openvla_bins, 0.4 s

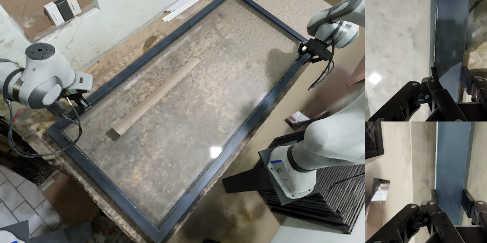R 645 -331 1097, -13 34 93, -74 -66 14, 36. L -421 -70 855, -13 34 93, -74 -66 14, 36. Camera 868, 10 -36 -93

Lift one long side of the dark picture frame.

109 111 132 128 128 128 1 109 111 132 128 128 128 2
